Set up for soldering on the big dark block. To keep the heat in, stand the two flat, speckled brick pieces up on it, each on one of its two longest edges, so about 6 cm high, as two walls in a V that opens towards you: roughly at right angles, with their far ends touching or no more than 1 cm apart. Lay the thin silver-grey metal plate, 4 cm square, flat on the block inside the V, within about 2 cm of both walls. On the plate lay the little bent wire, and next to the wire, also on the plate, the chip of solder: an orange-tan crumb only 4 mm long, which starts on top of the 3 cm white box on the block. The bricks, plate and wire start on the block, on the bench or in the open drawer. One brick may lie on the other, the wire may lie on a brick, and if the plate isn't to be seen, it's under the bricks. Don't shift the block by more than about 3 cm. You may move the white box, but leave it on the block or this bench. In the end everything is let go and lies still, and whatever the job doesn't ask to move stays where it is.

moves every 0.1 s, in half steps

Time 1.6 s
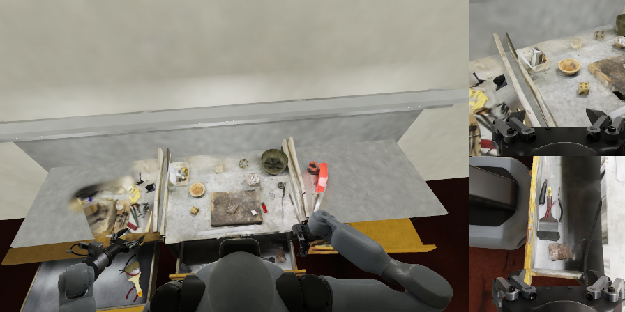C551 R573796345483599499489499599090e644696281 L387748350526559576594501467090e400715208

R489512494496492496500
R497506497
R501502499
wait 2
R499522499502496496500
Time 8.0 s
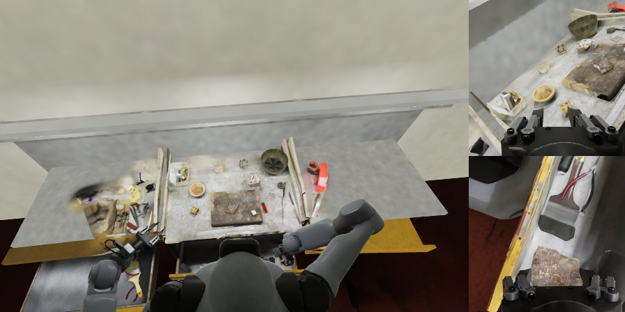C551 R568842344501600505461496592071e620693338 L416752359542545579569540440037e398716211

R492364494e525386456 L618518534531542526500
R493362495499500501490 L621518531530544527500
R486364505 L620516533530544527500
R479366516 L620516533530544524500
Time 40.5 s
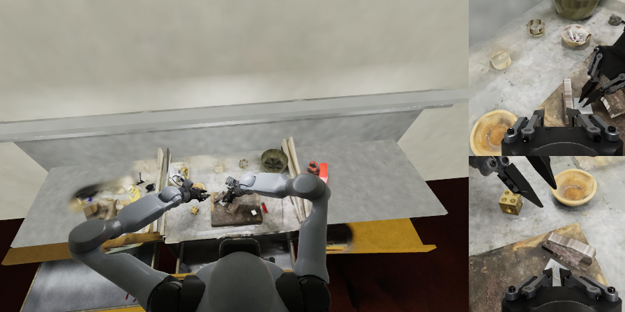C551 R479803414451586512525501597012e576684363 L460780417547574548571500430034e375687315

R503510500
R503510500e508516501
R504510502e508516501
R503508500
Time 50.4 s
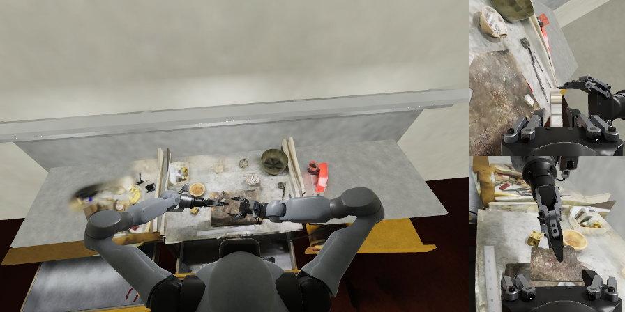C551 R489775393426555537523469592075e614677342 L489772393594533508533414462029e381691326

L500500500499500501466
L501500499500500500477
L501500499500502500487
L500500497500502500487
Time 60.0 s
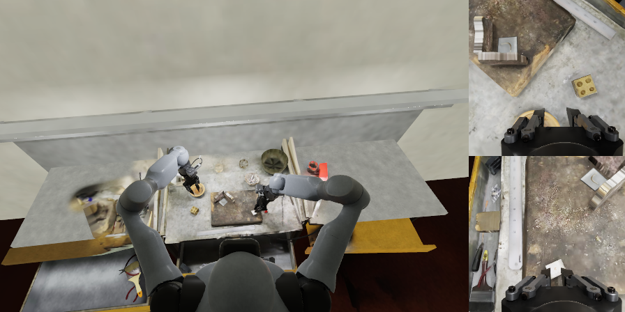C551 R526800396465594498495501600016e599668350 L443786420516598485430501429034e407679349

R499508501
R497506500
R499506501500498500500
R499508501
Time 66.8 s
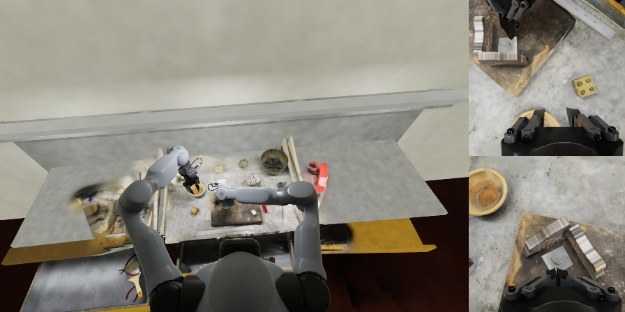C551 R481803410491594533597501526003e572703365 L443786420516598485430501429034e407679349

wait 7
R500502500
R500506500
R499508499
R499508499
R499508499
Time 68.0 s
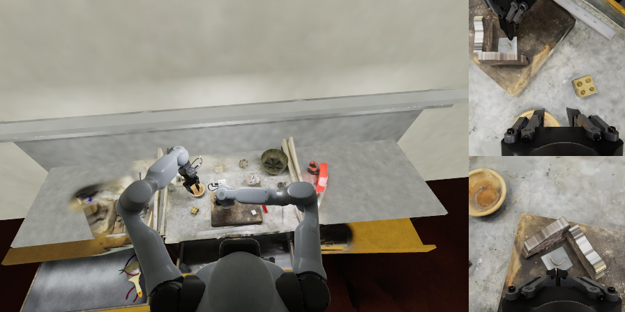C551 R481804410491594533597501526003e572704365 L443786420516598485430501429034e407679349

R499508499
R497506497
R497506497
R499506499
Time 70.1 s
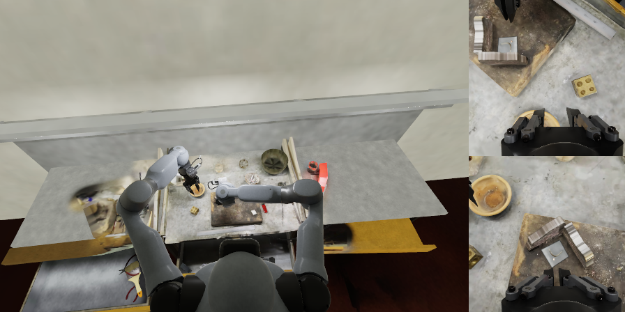C551 R483790405491594532597501525009e576697364 L443786420516598485430501429034e407679349

R498414464e524480494
R499440472e517498495
R496460477
R499482487
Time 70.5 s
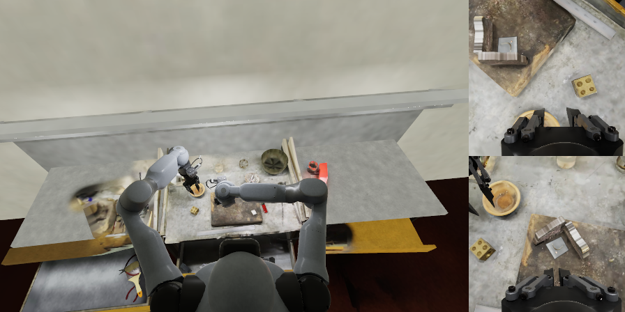C551 R483780400491594532597501526009e578694364 L443786420516598485430501429034e407679349

R500492497
hold
hold
hold
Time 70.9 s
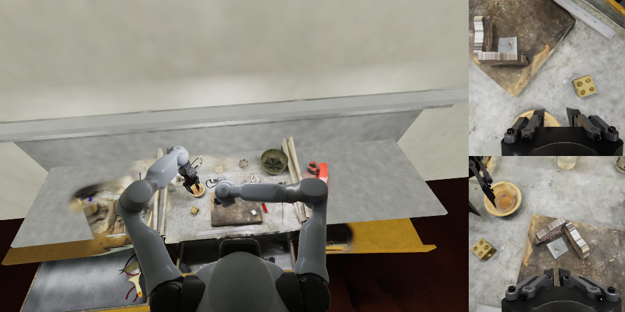C551 R482779400490594533597501526009e579694364 L443786420516598485430501429034e407679349

hold
hold
hold
hold
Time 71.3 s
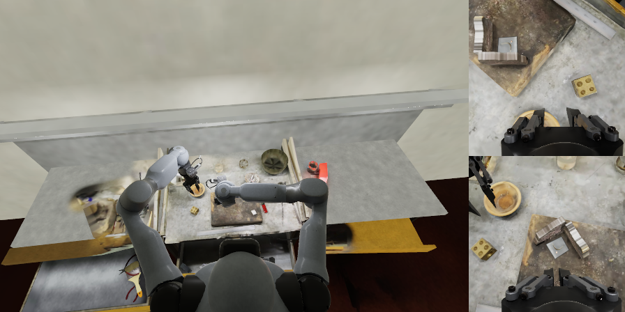C551 R483779400490594533597501526009e579694364 L443786420516598485430501429034e407679349

hold
hold
hold
hold
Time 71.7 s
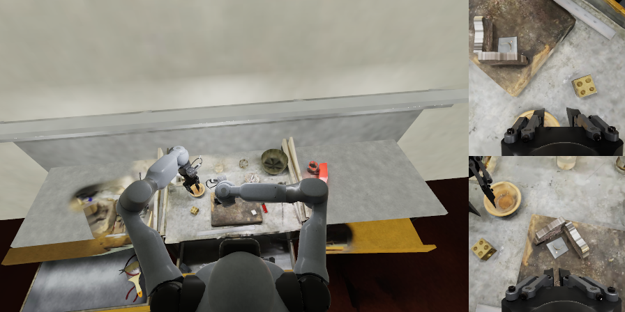C551 R483779400490594533597501526009e579694364 L443786420516598485430501429034e407679349

done
